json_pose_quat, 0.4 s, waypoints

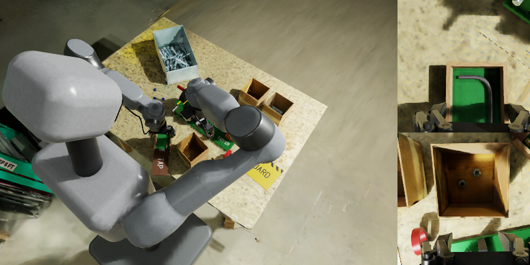R 437 -46 143, 10 -2 -100, 19 98 0, 65. L 359 141 17, 17 13 -98, 61 -79 0, 80. Camera -47 -406 1143, 41 33 -85, 63 -77 0
{"right": {"position": [0.437, -0.046, 0.143], "rotation": [0.049, 0.095, 0.994, -0.007], "gripper": 0.065}, "left": {"position": [0.359, 0.141, 0.017], "rotation": [0.036, -0.942, -0.320, -0.100], "gripper": 0.080}}

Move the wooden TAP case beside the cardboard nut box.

{"right": {"position": [0.427, -0.044, 0.142], "rotation": [0.058, 0.096, 0.994, -0.015], "gripper": 0.022}, "left": {"rotation": [0.037, -0.941, -0.320, -0.100], "gripper": 0.089}}
